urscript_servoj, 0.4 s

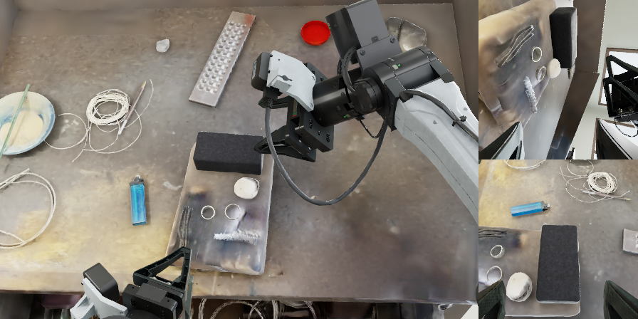R joints 26 142 135 -49 -45 -46, 473 58 152, 5 81 -59, 100 -5 0, 69. L joints -37 61 9 32 -17 -97, 279 161 114, 89 -31 -32, 31 -9 95, 52. Camera 16 15 882, 48 9 -87, 5 -100 -8
servoj([0.4611, 2.4705, 2.3549, -0.8524, -0.7790, -0.8053]) # right
rq_move(77) # right
servoj([-0.6429, 1.0618, 0.1630, 0.5534, -0.2938, -1.6923]) # left
rq_move(119) # left

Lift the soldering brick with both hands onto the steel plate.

servoj([0.4619, 2.4809, 2.3598, -0.8536, -0.7827, -0.7977]) # right
